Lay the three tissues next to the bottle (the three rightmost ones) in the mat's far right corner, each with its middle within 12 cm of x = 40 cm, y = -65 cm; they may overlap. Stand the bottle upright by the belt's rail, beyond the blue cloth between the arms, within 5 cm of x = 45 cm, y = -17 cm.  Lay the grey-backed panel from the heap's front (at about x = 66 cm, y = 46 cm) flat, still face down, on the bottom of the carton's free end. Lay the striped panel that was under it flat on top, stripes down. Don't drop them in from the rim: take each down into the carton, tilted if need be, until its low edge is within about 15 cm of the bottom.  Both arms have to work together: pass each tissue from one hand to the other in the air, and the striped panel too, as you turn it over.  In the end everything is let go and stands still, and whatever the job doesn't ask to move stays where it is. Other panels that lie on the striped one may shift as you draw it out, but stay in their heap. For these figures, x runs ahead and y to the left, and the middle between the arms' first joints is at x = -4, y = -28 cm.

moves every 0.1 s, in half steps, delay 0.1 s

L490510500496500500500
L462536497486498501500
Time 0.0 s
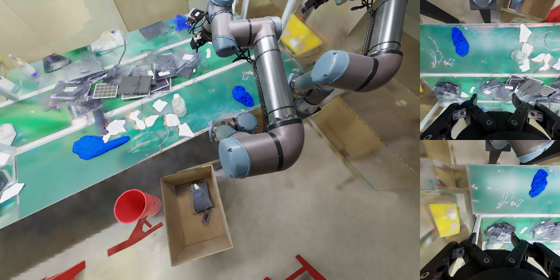C567 R638637504476589539412496453087 L494636429479588543411501455088

L420578491472498499500
L373624475458498496500
L330668448448498488500
L356642451455498488500
L341666422453498480500
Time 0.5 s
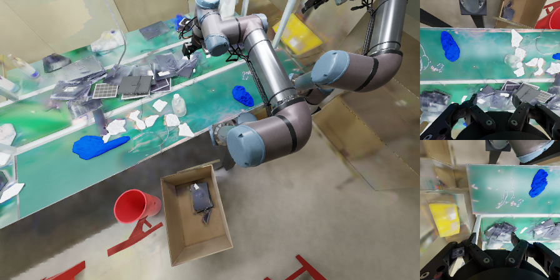C567 R638637504476589539412496453087 L480649427480594528411494454088

L340680394455498474500
L374644409465498477500
L378652391469498473500
L394642390475498471500
L414620401481498475500
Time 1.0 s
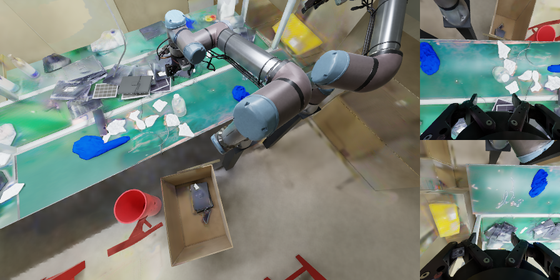C567 R638637504476589539412496453087 L459673413491599507411495455088

L439586426487498480500
L464554453494498488500
L481528475496498494500
L492514488
L496506496
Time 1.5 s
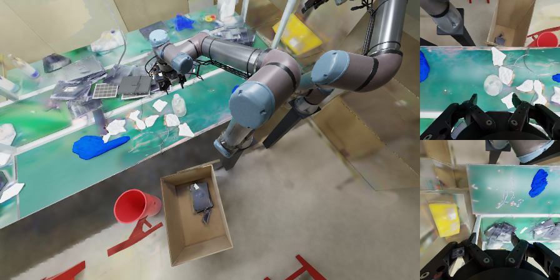C567 R638637504476589539412496453087 L450685403500600500411500454088

L498502498
hold
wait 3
L500512500
L500524500
L498536500
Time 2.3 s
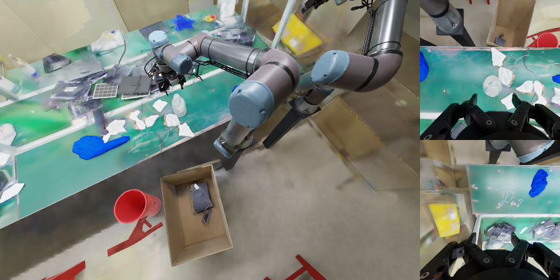C567 R638637504476589539412496453087 L450686403500600500411500454088

L500544500
L498548500
L498550498
L498550498
L500542498
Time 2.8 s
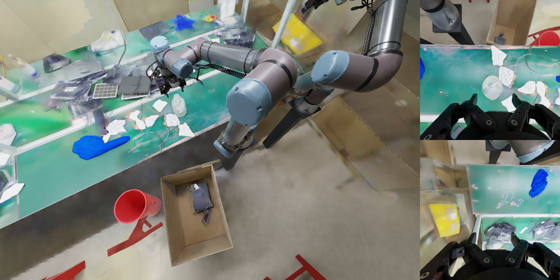C567 R638637504476589539412496453087 L449693403500600500411500454088

L500532498500500500492
L500524500500500500492
L502516500500500500460
L502510500500500500460
L502506500500500500460
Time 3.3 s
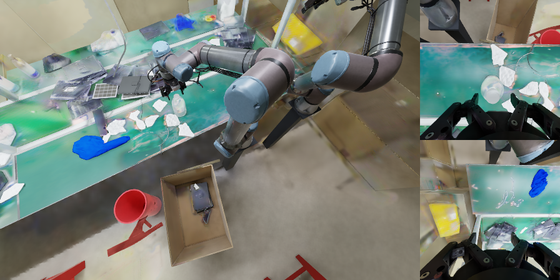C567 R638637504476589539412496453087 L449697403500600500411500454080

L502504500500500500460
L500504500500500500460
L500502500500500500460
L500502500500500500460
L500502500500500500460
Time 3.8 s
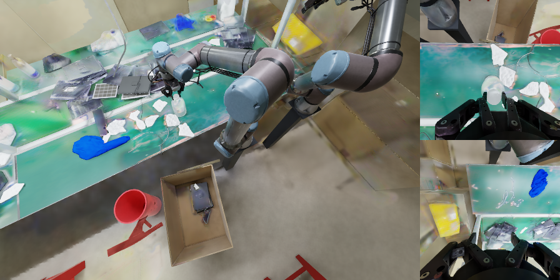C567 R638637504476589539412496453087 L449697403500600500411500454036

L500488500500500500465
L500476500500500500465
L500464500500500500465
L500454500
L500448500
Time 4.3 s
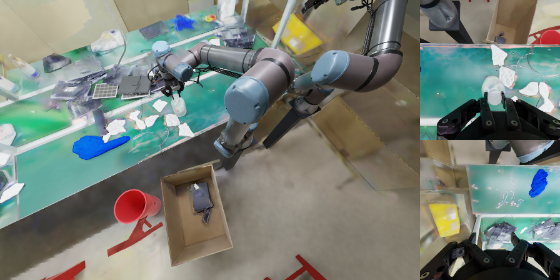C567 R638637504476589539412496453087 L449695402500600499411500454036

L500446500
L500446500
L498458502
L498470502
L498480502
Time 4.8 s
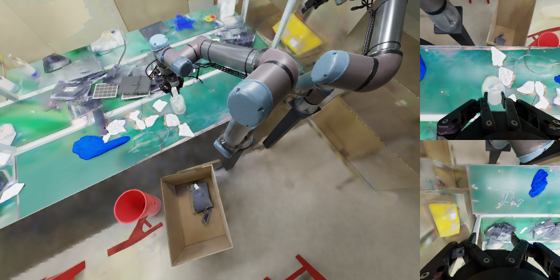C567 R638637504476589539412496453087 L449689402500600500411500454036

L498488500
L500492500
L500494500
hold
hold
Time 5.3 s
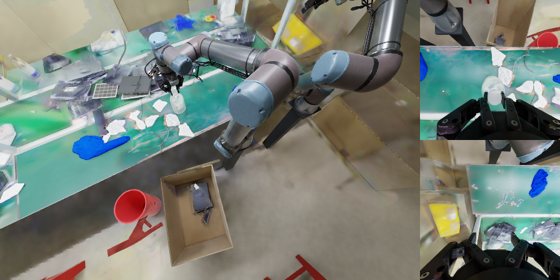C567 R638637504476589539412496453087 L449687402500600500411500454036

hold
L502502510
L514504540
L533504585
L559508636
L593510685
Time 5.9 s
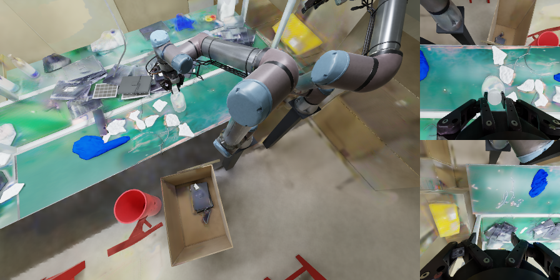C567 R638637504476589539412496453087 L451687407500600500411500454036

L631512723
L613510682
L644512697
L678512703
L648510662
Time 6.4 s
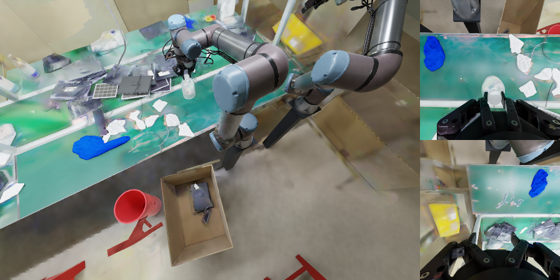C567 R638637504476589539412496453087 L469688438499600500411499454036

L685512671
L713514670
L675512631
L701514630
L711514616
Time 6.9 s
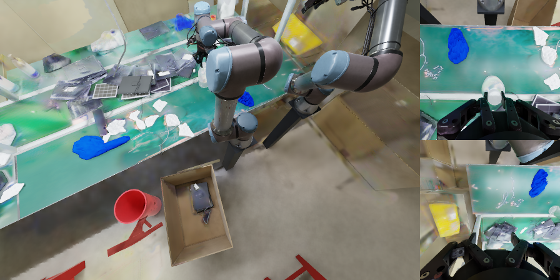C567 R638637504476589539412496453087 L497689462499600500411499454036

L718514606
L704514588
L663512564
L612508540
L567506521
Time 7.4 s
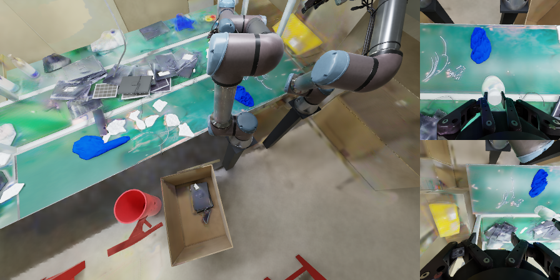C567 R638637504476589539412496453087 L523691475499600500411499454036

L534504511
L516504505
L508502502
L504502502
hold
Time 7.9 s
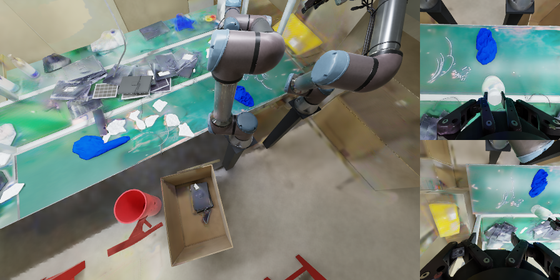C567 R638637504476589539412496453087 L529691477499600500411499454036

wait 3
L500512500
L500524500
L500536498
L500536498
L500532498
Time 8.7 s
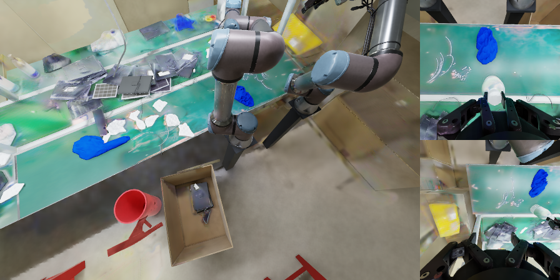C567 R638637504476589539412496453087 L530694478500600500411500454036

L500524498
L498516498
L498510498500500500540
L498506498500500500540
L498504498500500500540
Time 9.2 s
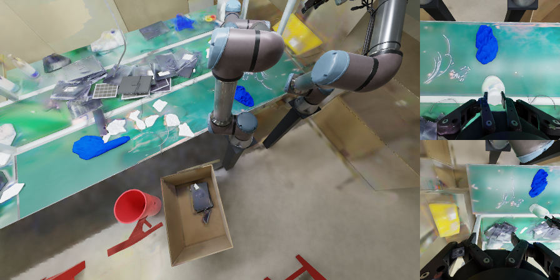C567 R638637504476589539412496453087 L530697478500600500411500454036

L498504496500500500540
L498498496500500500540
L500490498500500500532
L500476498500500500517
L500464500500500500512
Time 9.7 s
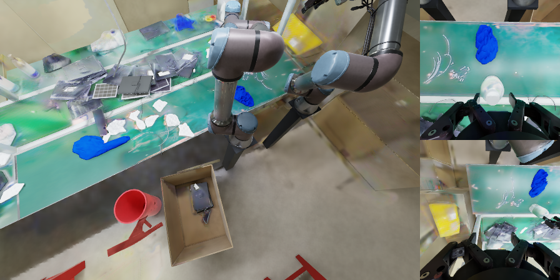C567 R638637504476589539412496453087 L530697477500600500411500454077

L500454502500500500510
L500450502
L500448502
L500446500
L500446500
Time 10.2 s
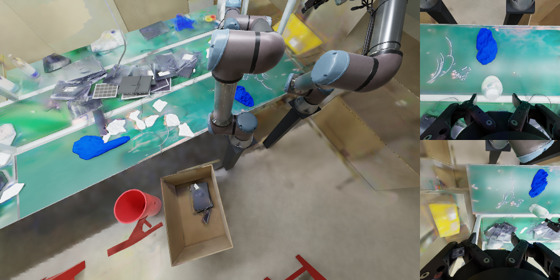C567 R638637504476589539412496453087 L530691477500600500411500454088

L500446500
L500458500
L500470500
L500480500
L500488500
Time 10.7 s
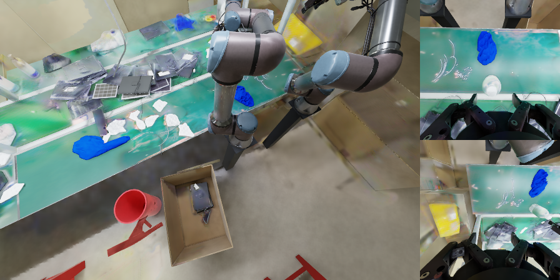C567 R638637504476589539412496453087 L530685477500600500411499454088

L500494502
L500498502
hold
hold
hold
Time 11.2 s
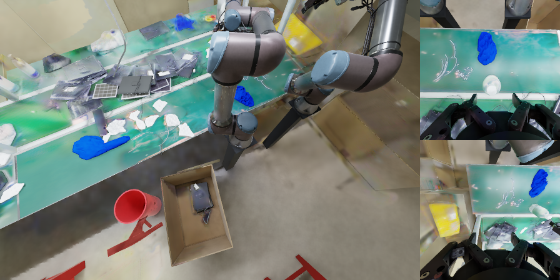C567 R638637504476589539412496453087 L530684478500600500411500454088

hold
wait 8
L490502496
L461512485
L417528469
L366546443
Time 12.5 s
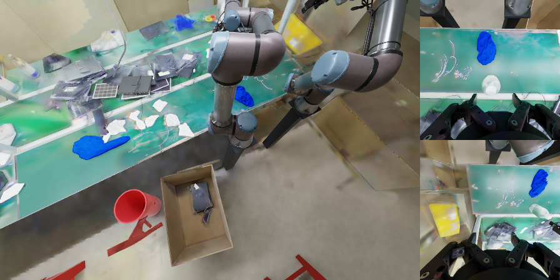C567 R638637504476589539412496453087 L527685476500600500411500454088

L315564413
L275582375
L316568391
L298578358
L291586320
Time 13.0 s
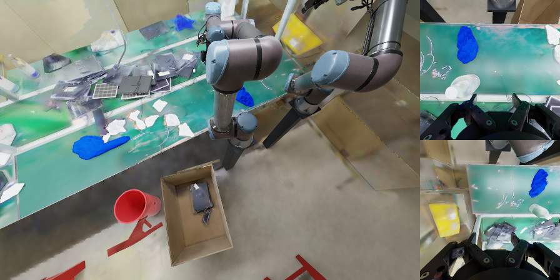C567 R638637504476589539412496453087 L502694464500600500411500454088

L334570348
L324580307
L376558353
L367572309
L369582269
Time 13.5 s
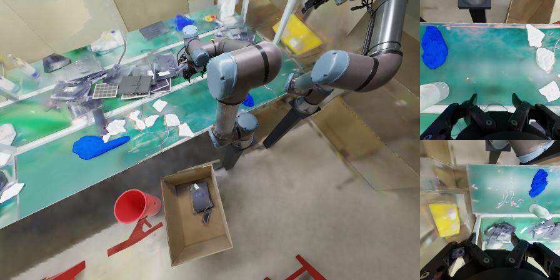C567 R638637504476589539412496453087 L474706437500600500411500454088

L396566306
L405574271
L425576255500502500500
L446560302
L462562289
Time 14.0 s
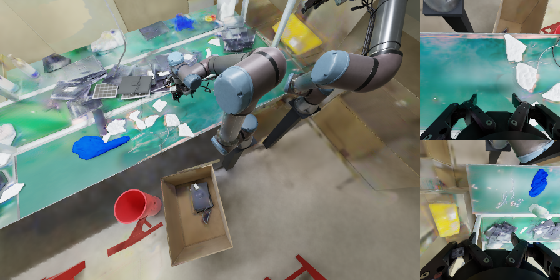C567 R638637504476589539412496453087 L460717407500600500411500454088

L478560293
L492558298
L501550318
L507538360
L506524408
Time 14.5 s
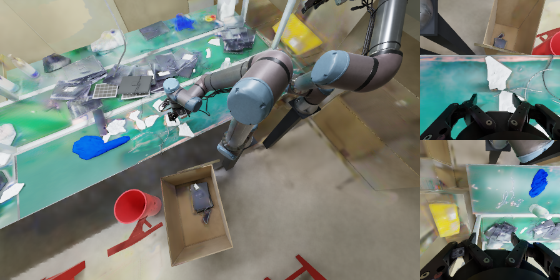C567 R638637504476589539412496453087 L456726377500600500411500454088

L504514446
L503506474
L502502488
L500500494
hold
